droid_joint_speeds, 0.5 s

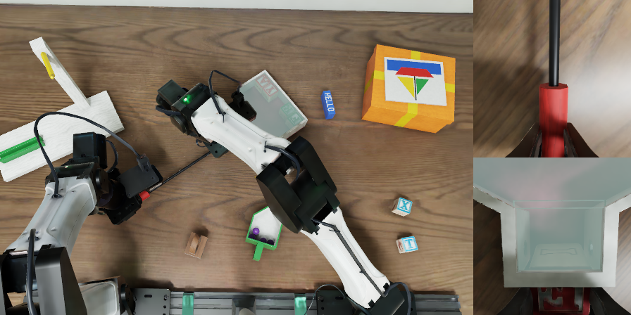R joints 45 145 122 -70 20 98, 378 43 20, 21 -28 -94, -79 -61 1, 30. L joints 8 82 36 -40 13 62, 220 244 32, 11 -21 -97, -81 -59 4, 16. Camera 27 30 892, 33 -1 -95, 1 -100 2

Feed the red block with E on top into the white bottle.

[0.00, 0.01, 0.01, -0.01, 0.00, 0.00, 1.00, 0.00, -0.01, -0.01, 0.00, -0.01, 0.00, 1.00]
